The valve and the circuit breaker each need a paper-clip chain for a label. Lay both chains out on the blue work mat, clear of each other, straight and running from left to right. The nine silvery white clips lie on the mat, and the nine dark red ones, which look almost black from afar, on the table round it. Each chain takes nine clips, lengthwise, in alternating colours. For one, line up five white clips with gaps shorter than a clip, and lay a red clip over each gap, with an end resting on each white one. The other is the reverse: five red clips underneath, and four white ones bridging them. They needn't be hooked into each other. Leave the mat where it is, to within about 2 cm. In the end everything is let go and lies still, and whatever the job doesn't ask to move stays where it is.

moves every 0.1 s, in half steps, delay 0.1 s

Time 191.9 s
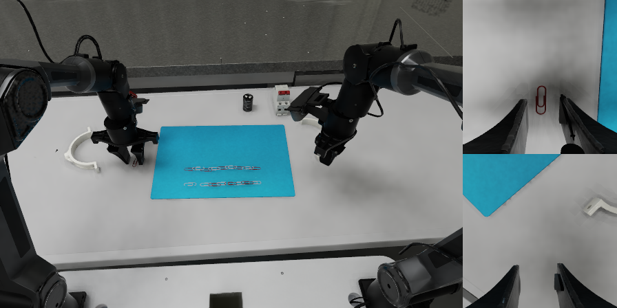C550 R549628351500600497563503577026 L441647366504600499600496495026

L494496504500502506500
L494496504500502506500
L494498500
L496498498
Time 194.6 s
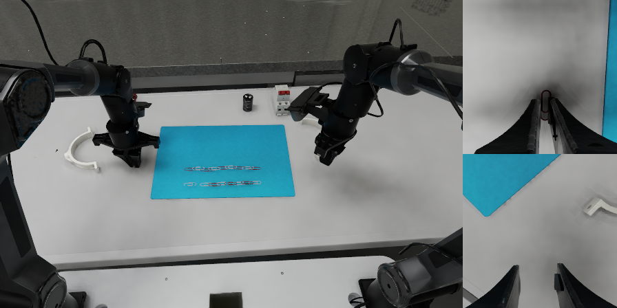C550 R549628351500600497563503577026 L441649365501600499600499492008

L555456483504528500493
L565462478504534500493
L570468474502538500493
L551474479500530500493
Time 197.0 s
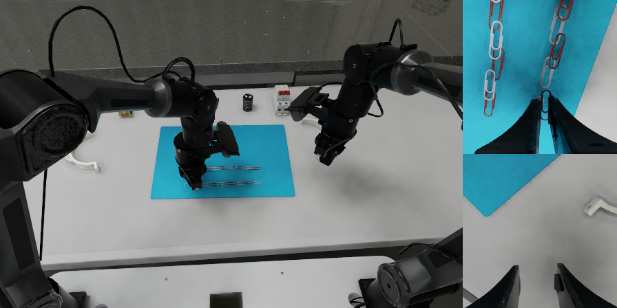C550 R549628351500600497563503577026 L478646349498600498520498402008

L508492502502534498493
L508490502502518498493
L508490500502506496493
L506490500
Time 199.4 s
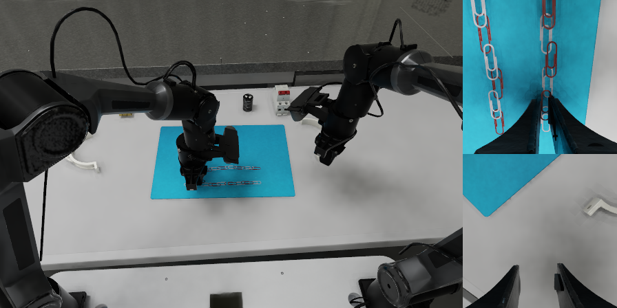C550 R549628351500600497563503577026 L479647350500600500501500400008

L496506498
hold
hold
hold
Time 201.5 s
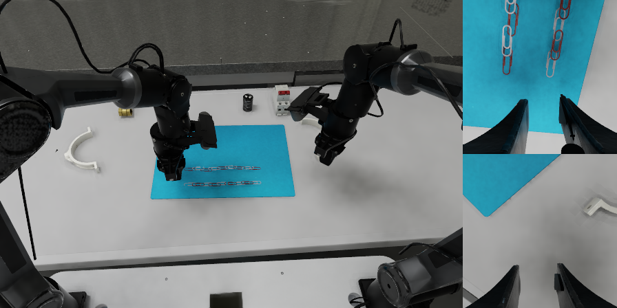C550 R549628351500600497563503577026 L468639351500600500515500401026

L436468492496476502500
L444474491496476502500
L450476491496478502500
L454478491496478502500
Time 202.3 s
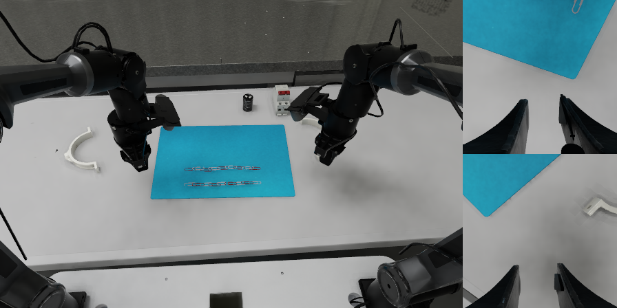C550 R549628351500600497563503577026 L451630350500600500538500408026

L481492491494482502500
L481492491494480502500
L480492493494478502500
L482490495496478502500
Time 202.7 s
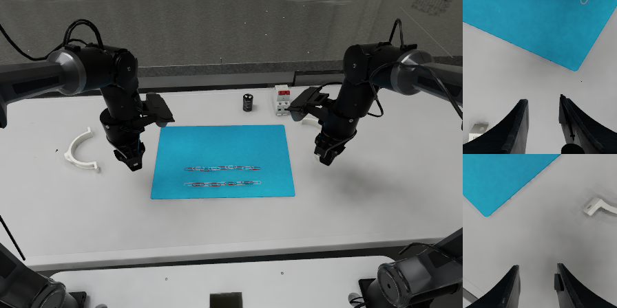C550 R549628351500600497563503577026 L448629350500600498546499411026

L488492495498484502500
L494492496498492502500
L498494498
L498496498
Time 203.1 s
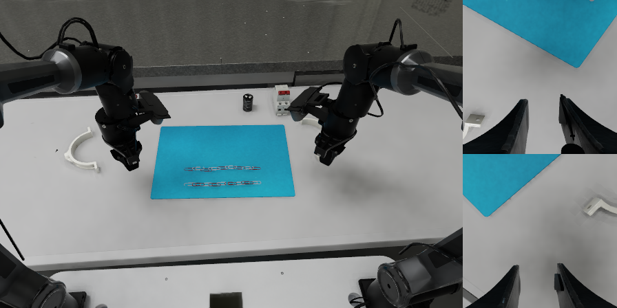C550 R549628351500600497563503577026 L446629350500600498553498415026

L498496498
L498496498
L498496500
hold
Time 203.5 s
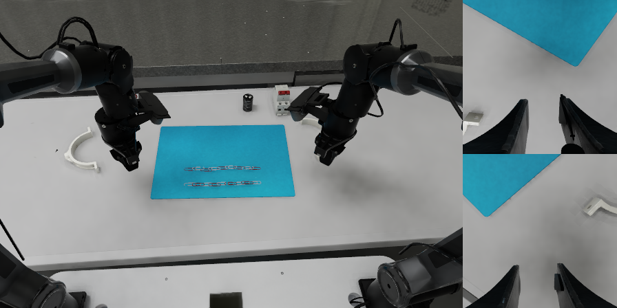C550 R549628351500600497563503577026 L446628349500600497553498415026

hold
hold
hold
hold
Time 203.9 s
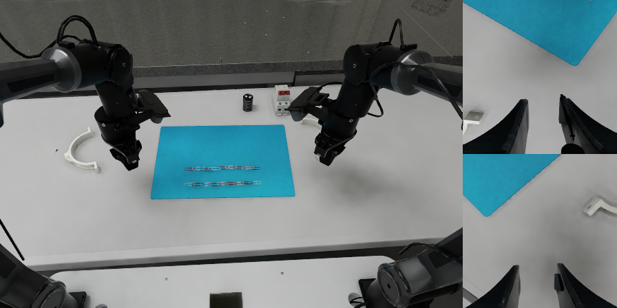C550 R549628351500600497563503577026 L446628349499600497553498416026

hold
hold
hold
hold
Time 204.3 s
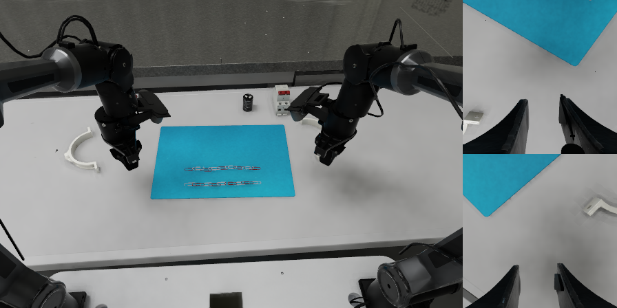C550 R549628351500600497563503577026 L446628349499600497553498416026

hold
hold
hold
hold
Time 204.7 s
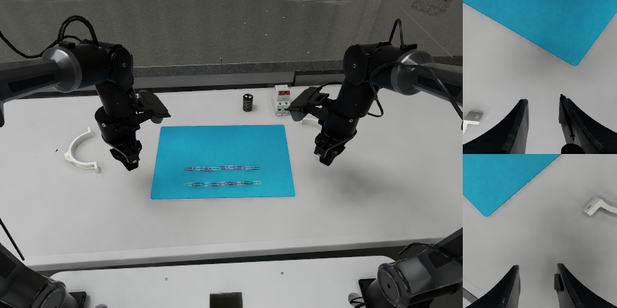C550 R549628351500600497563503577026 L446628349499600497553498416026

hold
hold
hold
hold
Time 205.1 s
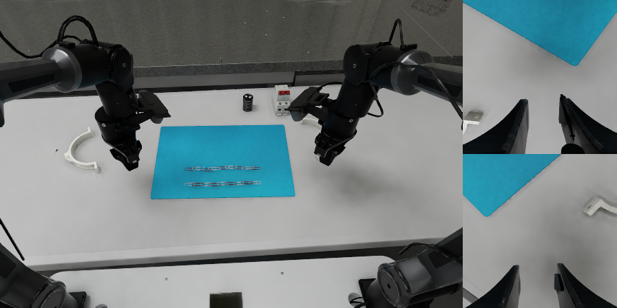C550 R549628351500600497563503577026 L446628349499600497553498416026

done
